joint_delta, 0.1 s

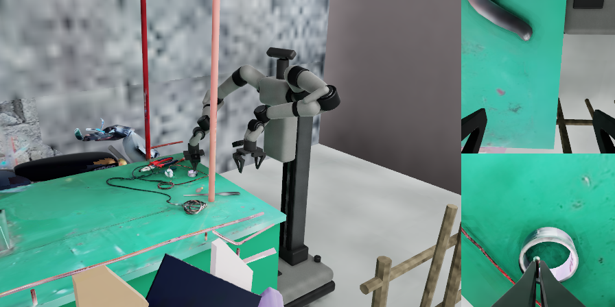R joints -31 51 -54 -120 -14 73 -59, 383 -190 34, -1 0 -100, 92 -39 -1, 3. L joints -54 72 -74 -142 -7 59 -57, 310 172 141, 3 0 -100, -100 1 -3, 89. Camera 1312 1494 817, -53 -78 -34, -83 56 0

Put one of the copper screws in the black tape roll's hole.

R509496505509495491510498 L503503498499499498504500
